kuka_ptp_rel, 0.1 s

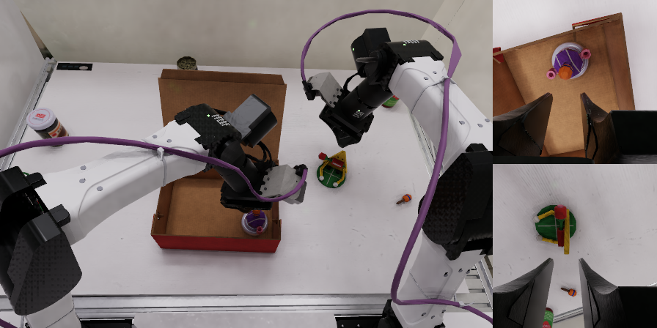R joints 7 115 107 -71 -13 -53, 407 -247 134, 16 24 -96, 87 -49 2, 30. L joints -47 111 96 -59 26 57, 250 -29 119, -14 -48 -87, -96 30 0, 35. Camera -1 5 702, 51 -4 -86, -2 -100 4

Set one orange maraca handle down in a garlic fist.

L: PTP_REL {A1 -0.24, A2 0.29, A3 -0.37, A4 0.71, A5 -0.07, A6 -0.24}
L: GRIP(34.3)
